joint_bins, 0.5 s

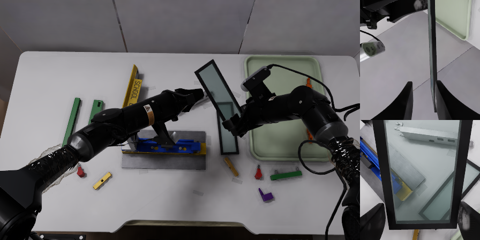R joints 11 94 -65 35 50 -51, 342 -145 188, 22 50 -84, 69 -69 -23, 70. L joints -34 98 -60 59 -25 72, 365 -37 265, 52 -79 -32, 27 51 -82, 21. Camera 32 2 929, 37 0 -93, 2 -100 1

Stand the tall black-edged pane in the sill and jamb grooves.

128 128 128 128 127 127 74 126 130 127 131 130 127 51
